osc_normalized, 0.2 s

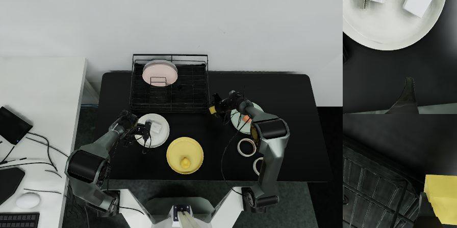R 420 -187 63, 21 26 -94, -90 -33 -29, 32. L 282 227 132, 1 17 -98, -98 18 2, 60. Camera 30 40 1094, 34 -1 -94, -3 -100 0

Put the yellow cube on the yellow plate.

[-0.297, 0.121, 0.011, -0.005, 0.000, 0.332, 1.00, 0.000, 0.000, 0.000, 0.000, 0.000, 0.000, -0.20]
